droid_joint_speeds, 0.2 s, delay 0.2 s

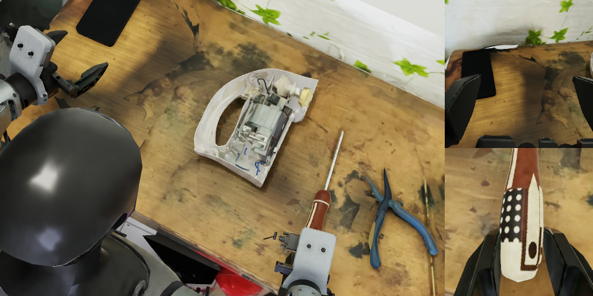R joints 15 -34 -14 -44 38 62 5, 192 -213 17, 63 14 -77, 20 -98 -2, 30. L joints -14 23 40 -51 -19 75 -35, 289 223 158, 93 -22 -30, -23 -97 2, 82. Camera -34 -184 962, 33 17 -93, 46 -89 0

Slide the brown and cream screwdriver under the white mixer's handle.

[-0.10, 0.05, -0.29, -0.23, 0.26, 0.44, -0.08, 1.00, 0.00, 0.00, 0.00, 0.00, 0.00, 0.00, 0.00, 0.00]
